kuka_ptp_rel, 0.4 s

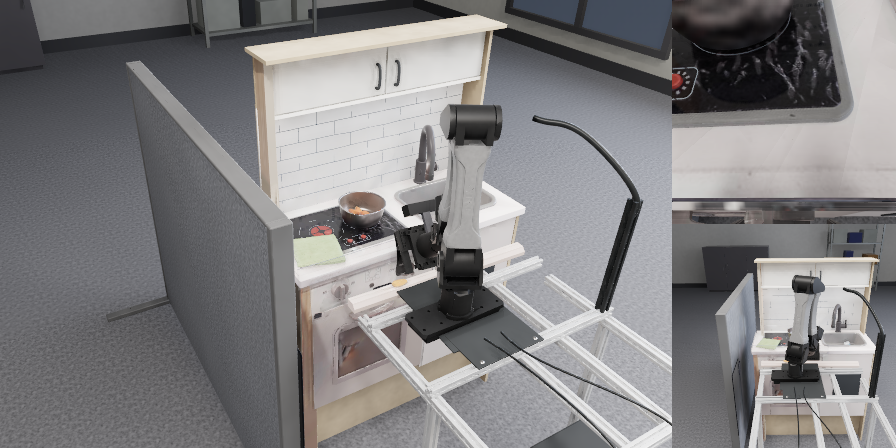R joints -31 102 6 51 -27 -18, 239 -68 -57, 77 7 -63, 1 -100 -10, 62. Camera -691 665 801, 74 -42 -53, -49 -87 1

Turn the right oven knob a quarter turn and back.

PTP_REL {A1 0.29, A2 0.64, A3 -0.40, A4 1.37, A5 0.29, A6 -0.40}
GRIP(61.6)
